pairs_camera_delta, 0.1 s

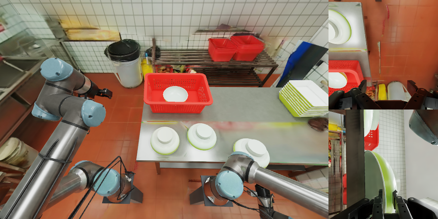R 620 378 839, -1 -97 25, 0 -25 -97, 22. L -341 -69 702, 0 18 98, -100 -2 1, 88. Camera 932, -1 -63 -78

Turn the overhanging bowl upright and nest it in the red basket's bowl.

R: position x=+0 y=-37 z=-35 rotation rx=+0.1 ry=+0.0 rz=+0.1 grip=-22
